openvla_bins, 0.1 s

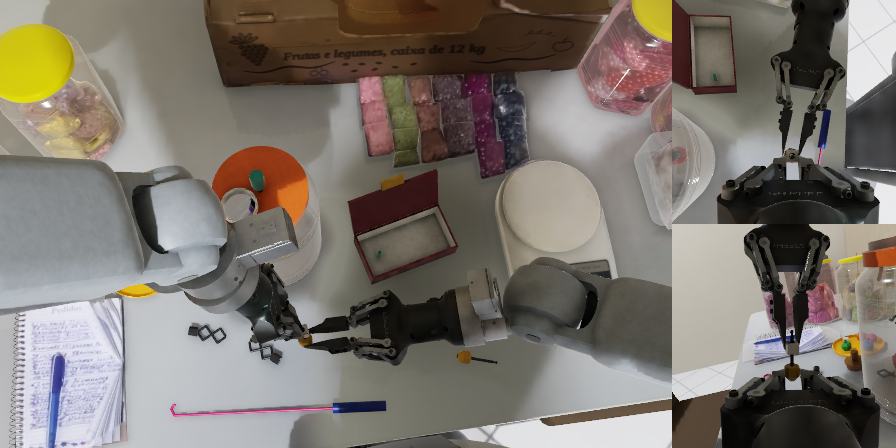R -31 147 866, -97 17 19, -5 -86 51, 17. L -46 131 836, 34 43 84, 23 83 -52, 13. Camera 980, 0 -33 -95

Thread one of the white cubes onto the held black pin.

128 128 128 128 128 128 4 128 129 130 128 128 128 0
